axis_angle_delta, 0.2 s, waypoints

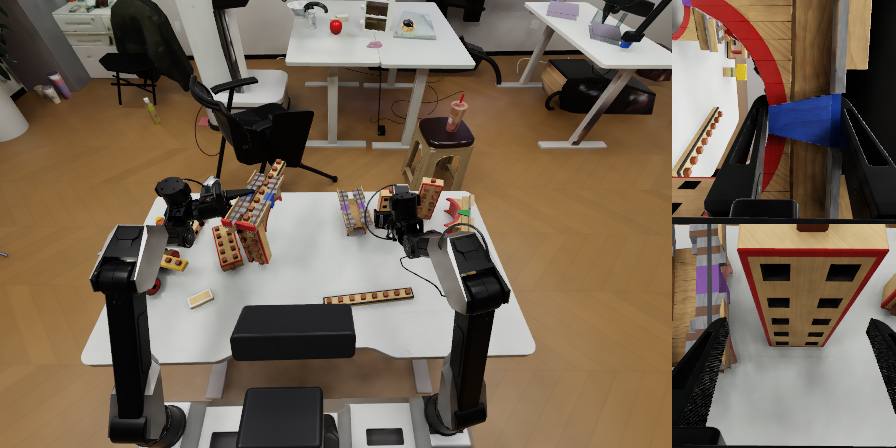R 505 -251 119, 86 2 -50, 1 -100 -2, 85. L 486 143 211, 31 -95 0, 1 1 100, 38. Camera -86 -54 804, 62 -4 -78, -4 -100 1

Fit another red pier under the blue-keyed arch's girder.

right position: 0.6 -0.4 -0.2; rotation: -0.69 -0.47 -0.55 1.5; gripper: 8.5
left position: 0.0 0.0 0.0; rotation: 0.43 0.89 -0.16 0.4; gripper: 0.0
